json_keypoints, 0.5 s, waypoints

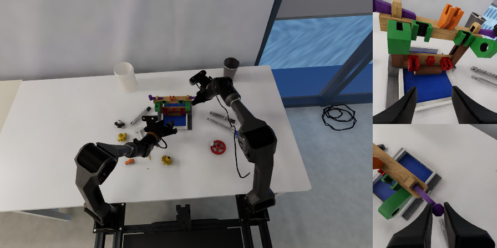R 476 -118 167, 42 29 -86, 60 -80 2, 16. L 389 47 89, 78 -42 -46, -30 -90 32, 50. Camera -124 -39 979, 49 0 -87, -5 -100 -3
{"right": {"points": [425.9, -152.9, 270.3, 465.3, -103.7, 166.6, 486.7, -132.1, 167.4]}, "left": {"points": [295.4, 98.4, 144.6, 378.2, 16.0, 100.2, 399.0, 78.9, 77.5]}}

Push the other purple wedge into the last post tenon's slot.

{"right": {"points": [428.9, -152.5, 270.3, 471.1, -107.5, 166.9, 483.8, -123.0, 167.3]}, "left": {"points": [295.5, 98.5, 144.7, 378.2, 16.0, 100.2, 399.0, 78.9, 77.6]}}
